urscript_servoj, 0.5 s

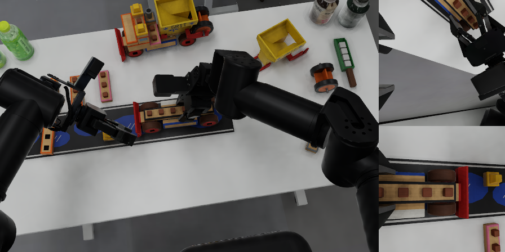R joints -65 -12 88 -59 -22 37 50, 520 7 69, 0 37 -93, 100 -3 -1, 40. L joints -66 37 -80 -63 52 56 -83, 432 147 187, -43 -78 -46, -52 -21 83, 61. Camera 140 51 1113, 30 -5 -95, -16 -99 0
servoj([-1.1328, -0.2057, 1.5358, -1.0321, -0.3875, 0.6401, 0.8641]) # right
rq_move(158) # right
servoj([-1.1498, 0.6531, -1.3905, -1.0993, 0.9145, 0.9710, -1.4431]) # left
rq_move(109) # left

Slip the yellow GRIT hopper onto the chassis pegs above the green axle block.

servoj([-1.1412, -0.4465, 1.3703, -1.3353, -0.5229, 0.9190, 0.6960]) # right
rq_move(190) # right
